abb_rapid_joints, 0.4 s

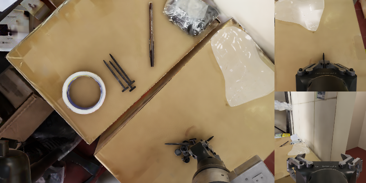R joints -105 57 71 134 42 -33 -22, 420 -342 180, 93 26 -28, 27 -96 1, 102. L joints 121 82 -69 -99 -142 33 -8, 457 -48 67, 17 -21 -96, -79 -62 -1, 3. Camera 593 151 720, -3 -7 -100, 2 -100 7
T_ROB_R: MoveAbsJ [-105.0,57.3,71.0,133.6,42.1,-33.3,-22.5], vmax, fine, tool0;
T_ROB_R: g_MoveTo 101.8;
T_ROB_L: MoveAbsJ [121.3,82.5,-69.0,-99.2,-141.7,33.2,-8.3], vmax, fine, tool0;
T_ROB_L: g_MoveTo 3.4;

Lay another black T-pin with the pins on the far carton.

T_ROB_L: MoveAbsJ [118.5,78.2,-70.2,-97.1,-128.2,39.7,4.3], vmax, fine, tool0;
T_ROB_L: g_MoveTo 0.0;
